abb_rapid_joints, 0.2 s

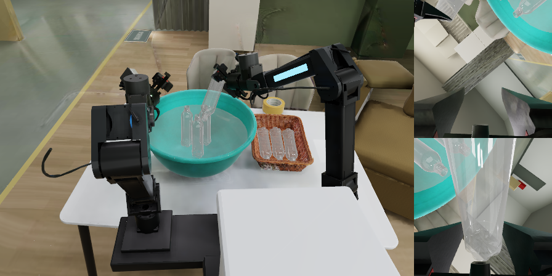R joints 29 109 72 16 -5 50, 488 35 357, 77 52 -36, -9 66 75, 49. L joints 5 59 26 26 16 -48, 358 232 405, 97 -20 -13, 3 65 -76, 55. Camera -466 128 847, 78 -5 -62, -5 -100 1
T_ROB_R: MoveAbsJ [28.8,109.4,72.4,16.2,-4.5,50.5], vmax, fine, tool0;
T_ROB_R: g_MoveTo 49.3;
T_ROB_L: MoveAbsJ [5.0,58.7,25.7,25.9,16.1,-48.1], vmax, fine, tool0;
T_ROB_L: g_MoveTo 55.3;

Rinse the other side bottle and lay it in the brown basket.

T_ROB_R: MoveAbsJ [28.7,110.7,72.5,18.8,-4.0,26.0], vmax, fine, tool0;
T_ROB_R: g_MoveTo 8.1;
T_ROB_L: MoveAbsJ [10.8,60.9,32.0,15.1,25.9,-36.0], vmax, fine, tool0;
T_ROB_L: g_MoveTo 55.8;
